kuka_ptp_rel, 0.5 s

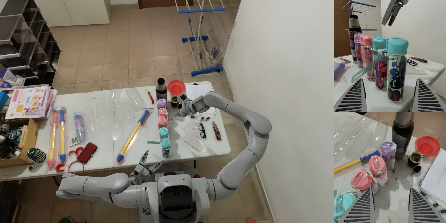R joints 27 -55 -91 -110 131 -57 -42, 568 -84 287, 41 27 -87, 55 -84 0, 82. L joints 7 77 153 -122 -18 -44 49, 320 95 142, 76 -60 -24, -62 -78 1, 115. Camera -167 40 1472, 53 -3 -84, -8 -100 -1

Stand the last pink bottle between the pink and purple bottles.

END
